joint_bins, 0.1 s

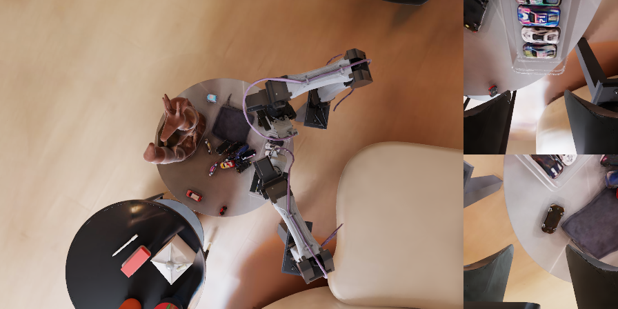R joints 23 81 66 -79 -19 -101, 195 -201 137, -19 28 -94, 84 55 0, 70. L joints -55 95 76 -68 1 41, 176 90 123, 2 -6 -100, -99 11 -2, 70. Camera 300 26 1290, 2 -4 -100, -99 -16 -1

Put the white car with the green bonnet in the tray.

done
